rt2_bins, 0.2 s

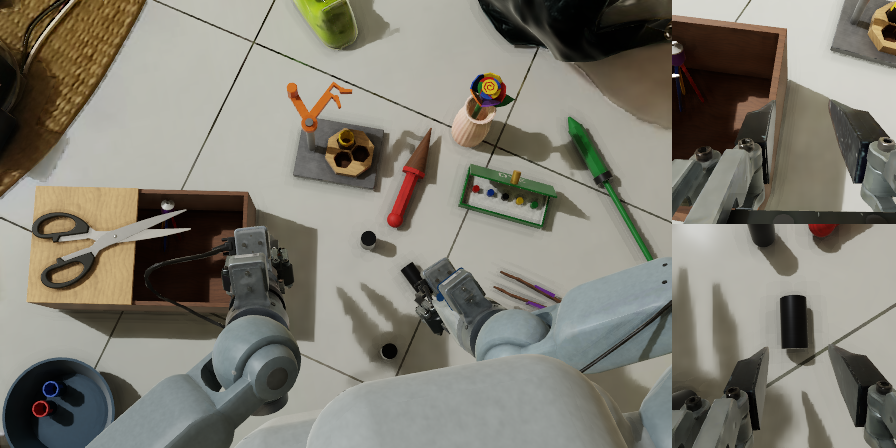R 222 -109 64, 38 18 -91, 45 -89 1, 41. L 319 129 179, 58 -3 -82, -5 -100 0, 34. Camera 115 53 1435, 16 -3 -99, -17 -99 0

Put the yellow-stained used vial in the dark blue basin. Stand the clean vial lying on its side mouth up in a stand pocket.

0 128 128 128 128 128 128 150 156 93 115 127 129 125 168
